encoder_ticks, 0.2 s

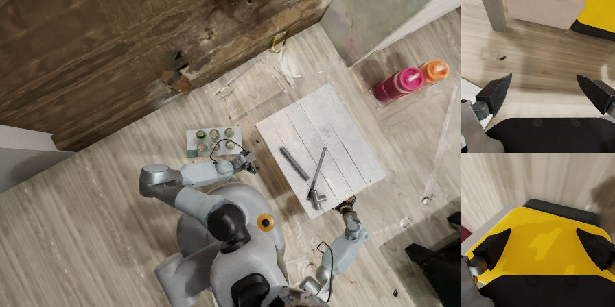R joints -34 75 5 55 134 -5 50, 574 -111 101, 34 41 -85, -93 -2 -38, 92. L joints 112 -48 -27 -108 -53 6 -9, 231 317 150, 62 -13 -77, 6 -98 21, 92. Camera 93 363 1501, 2 4 -100, 88 -48 0
1665,2905,2100,2678,3577,1986,2618,92,3321,1500,1739,817,1443,2116,1949,92

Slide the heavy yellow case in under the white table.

1676,2916,2078,2670,3595,1990,2615,92,3321,1500,1739,817,1443,2116,1949,92
